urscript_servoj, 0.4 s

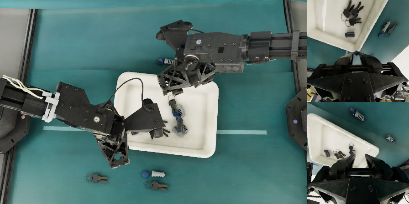R joints -12 14 11 1 67 55, 81 -81 95, -1 -4 -100, 38 -93 3, 35. L joints -10 9 20 0 63 -29, -64 112 82, 1 5 -100, -95 -31 -2, 18. Camera -179 -3 797, 29 2 -96, 2 -100 -2
servoj([-0.2040, 0.2476, 0.1872, 0.0161, 1.1721, 0.9631]) # right
rq_move(106) # right
servoj([-0.1711, 0.1642, 0.3491, 0.0012, 1.1022, -0.4975]) # left
rq_move(178) # left

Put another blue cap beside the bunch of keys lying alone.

servoj([-0.1351, 0.3643, 0.0602, 0.0167, 1.1641, 1.2279]) # right
rq_move(101) # right
servoj([-0.4264, -0.0289, 0.5938, 0.0008, 1.0213, -0.3435]) # left
rq_move(207) # left
